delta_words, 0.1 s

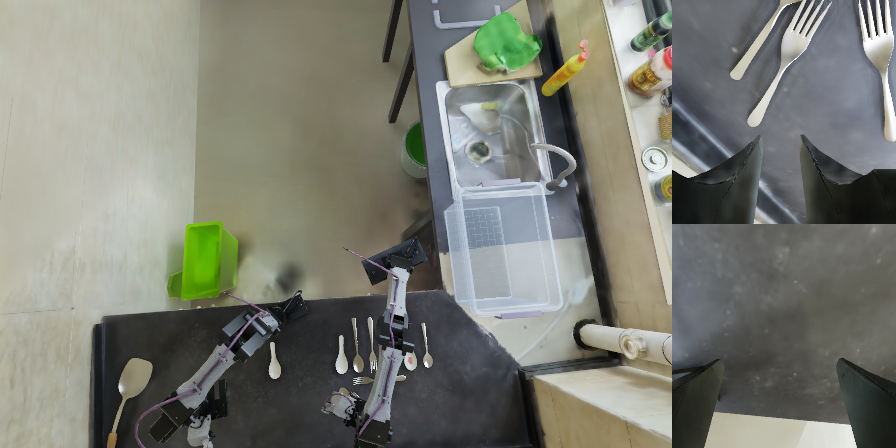R -385 1215 -313, 8 96 -27, -98 2 -22, 86. L 105 1255 -396, -11 99 -10, 36 13 92, 27. Camera 1348, 0 99 17, 100 0 0

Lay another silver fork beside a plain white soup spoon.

R open 1 L right 2 down 1 near 14 cw 10 tipleft 3 close 1
